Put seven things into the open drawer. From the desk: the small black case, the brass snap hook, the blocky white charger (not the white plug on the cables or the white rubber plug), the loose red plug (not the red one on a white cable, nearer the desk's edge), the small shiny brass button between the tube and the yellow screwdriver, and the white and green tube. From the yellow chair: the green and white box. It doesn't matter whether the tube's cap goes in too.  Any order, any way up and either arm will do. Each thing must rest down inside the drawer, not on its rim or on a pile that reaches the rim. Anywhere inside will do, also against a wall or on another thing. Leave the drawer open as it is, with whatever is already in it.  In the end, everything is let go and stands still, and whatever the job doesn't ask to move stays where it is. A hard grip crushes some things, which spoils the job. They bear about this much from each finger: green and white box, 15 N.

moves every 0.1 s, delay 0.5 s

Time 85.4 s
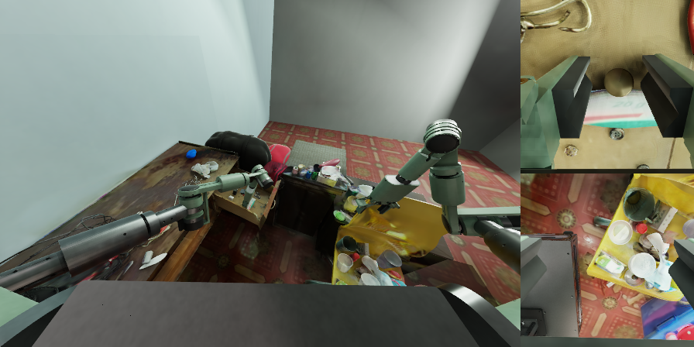C543 R611633330499600503600501498076e655607304 L477695387477596514536494593033e443594323 E500543

L500501500500500500493e495503501
L500501499500500500493e495504501
L500501500500500500493e495504501
L500501500500500500495
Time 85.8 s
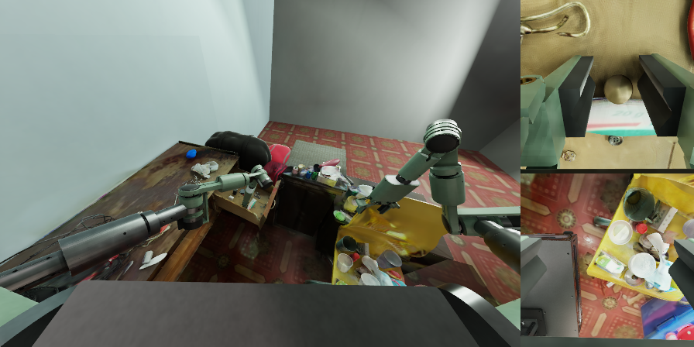C543 R611633330499600503600501498076e655607304 L477695388477596515535494593028e443593323 E500543

L500501500500500500493e495503501
L500501500500501500495
L500500500500500500495e495504501
L499501500500500500495
